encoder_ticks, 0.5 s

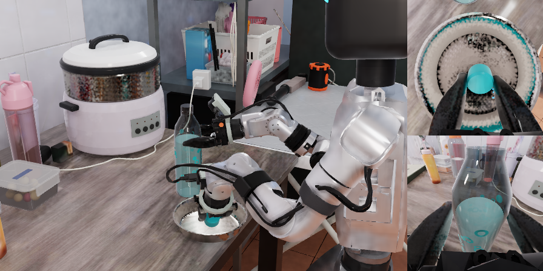R joints -21 -18 -8 -18 13 47 16, 395 -144 161, 94 27 -18, 28 -96 -1, 67. L joints -36 10 -30 1 18 65 -55, 296 -7 36, 24 -49 -83, -89 -45 1, 34. Camera 49 831 597, 28 -88 -39, -95 -30 -1
1810,1848,1959,1842,2192,2577,2226,67,1641,2156,1706,2054,2257,2784,1424,34

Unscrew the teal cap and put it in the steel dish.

1811,1848,1959,1843,2193,2574,2228,78,1641,2156,1706,2051,2257,2785,1423,56
